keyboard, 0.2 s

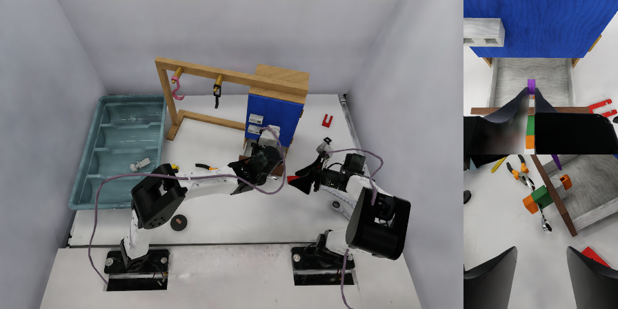R 237 836 429, -87 24 44, 50 39 77, 59. L 127 786 510, 25 33 91, 97 -2 -26, 8. Camera 942, 1 85 53, 100 -1 0

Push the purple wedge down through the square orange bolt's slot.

L> a1 f5 x8
